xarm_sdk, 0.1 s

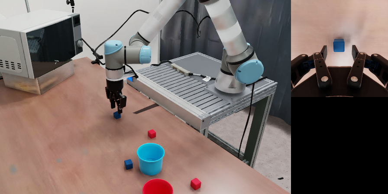R 542 -213 46, 0 0 -100, 3 -100 0, 56. Camera 1054 710 713, -51 -70 -50, -81 59 0
arm.set_servo_cartesian([542.4, -213.3, 46.3, -180.0, -0.1, 1.7])
arm.set_gripper_position(542)

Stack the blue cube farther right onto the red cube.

arm.set_servo_cartesian([542.0, -211.9, 34.1, -179.9, 0.0, 1.8])
arm.set_gripper_position(541)
